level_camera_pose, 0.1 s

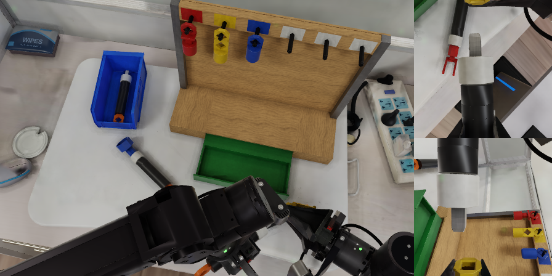R 141 627 141, -79 16 59, -2 -97 24, 19. L 49 614 83, 34 94 2, 59 -20 -79, 24. Camera 817, 0 91 41, 100 0 0
R535657285421516559498403524019 L512654271534594502559480421024

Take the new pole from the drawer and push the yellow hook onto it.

R535656285421516559498403523000 L512653271534594503559481422000
